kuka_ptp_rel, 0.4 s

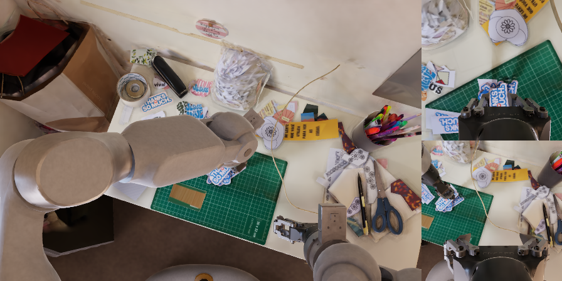R joints 35 19 -89 142 143 -14 70, 321 -215 172, 35 1 -94, 2 -100 0, 94. L joints -31 -92 108 -75 -146 41 -20, 463 -61 25, 4 -4 -100, -69 -72 0, 35. Camera 267 -24 1103, 22 1 -97, 3 -100 0

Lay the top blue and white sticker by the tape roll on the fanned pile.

R: GRIP(94.4)
L: PTP_REL {A1 0.52, A2 0.79, A3 -0.89, A4 -0.07, A5 0.81, A6 0.22, A7 -0.40}
L: GRIP(45.1)
